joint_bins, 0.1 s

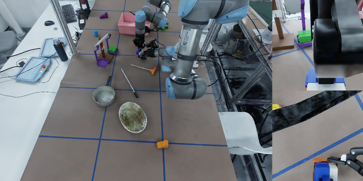R joints 24 -37 87 -99 106 193, 378 32 104, -1 0 -100, -86 50 1, 13. L joints -5 -117 -84 -155 -47 -40, 365 39 57, 73 -44 -52, -51 -86 1, 64. Camera 366 1136 1015, 2 -59 -81, -100 -4 0

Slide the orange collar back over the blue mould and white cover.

128 128 128 128 128 128 0 128 128 128 128 128 128 68
